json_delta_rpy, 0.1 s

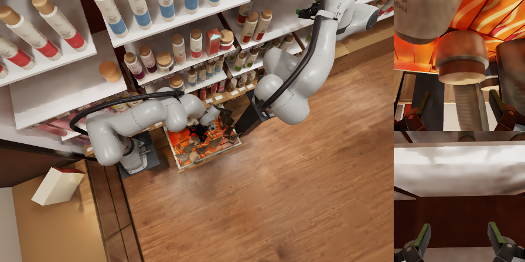R 246 -680 393, 85 0 -53, -1 100 -1, 91. L -46 70 -260, -30 64 -71, -91 -42 0, 90. Camera -318 148 1120, 23 -9 -97, -38 -92 -1

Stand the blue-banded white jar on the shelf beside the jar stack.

{"left": {"position": {"x": 0.0, "y": 0.8, "z": -2.8}, "grip": 1.00}}
